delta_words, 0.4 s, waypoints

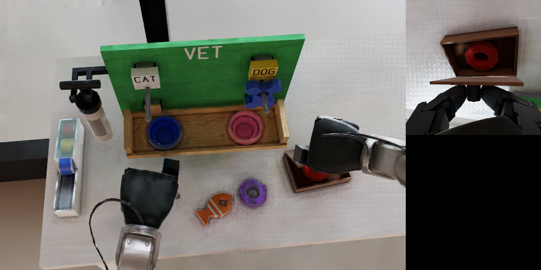R 219 696 308, 18 88 43, -98 19 1, 15, tips -11 72 126, -11 97 125, -47 42 59. L -71 706 234, 1 92 39, 37 -36 85, 32, tips 7 64 125, 9 104 132, 45 42 55. Camera 776, 0 90 44, 100 0 0

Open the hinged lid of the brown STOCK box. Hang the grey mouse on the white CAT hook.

R up 8 away 10 tipnear 12 tipright 2 open 23t499496501i499503501m500500500 L left 4 up 35 away 14 tipaway 13 cw 15 tipleft 17 close 19t500499500i500501500
